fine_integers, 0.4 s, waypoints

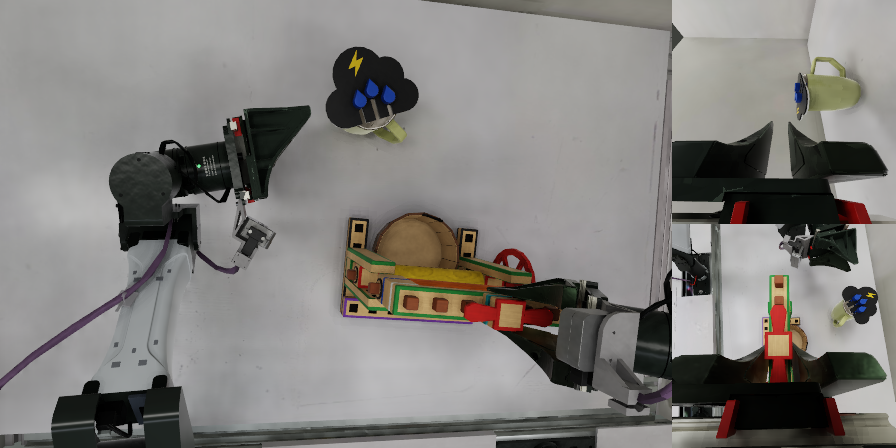R 341 -44 276, 5 82 -56, 100 -7 -1, 31. L 543 168 166, 21 -98 0, 1 0 -100, 21. Camera 449 208 702, -5 -17 -98, 4 -99 16
34116,-4442,27580,-16992,-15804,-8877,3130,54276,16815,16626,-2073,21086,-21019,2144

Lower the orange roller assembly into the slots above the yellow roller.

33850,-4026,26226,-16730,-15899,-8947,1924,54278,16831,16649,-2066,21081,-21023,2200
